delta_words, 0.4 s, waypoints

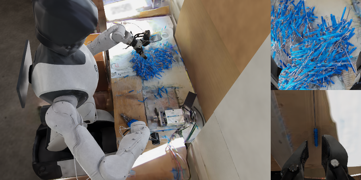R 9 1176 353, -1 100 0, 13 0 -99, 19. L 84 1016 980, 80 59 -10, -14 1 -99, 120. Camera 1202, 0 84 55, 100 0 0

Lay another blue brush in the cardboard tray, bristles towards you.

R right 3 up 47 away 49 ccw 24 open 1
